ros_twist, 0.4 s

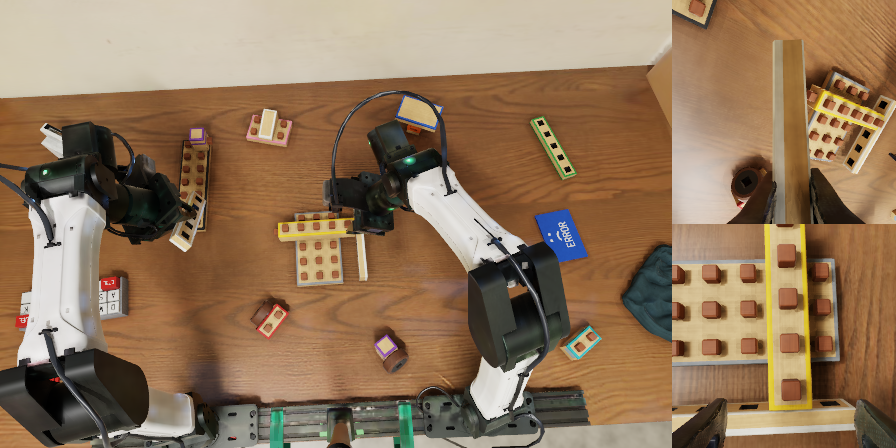R 368 -39 109, 5 50 -87, 100 -2 4, 60. L 341 245 212, 22 -38 -90, 45 -78 44, 15. Camera 48 -5 911, 35 0 -94, -4 -100 -1

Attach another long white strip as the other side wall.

right_twist: {linear: {x: 0.001, y: 0.005, z: -0.007}, angular: {x: 0.00, y: 0.01, z: 0.01}}
right_gripper: {position: 0.061}
left_twist: {linear: {x: 0.000, y: 0.001, z: 0.000}, angular: {x: 0.01, y: -0.03, z: -0.03}}
left_gripper: {position: 0.000}
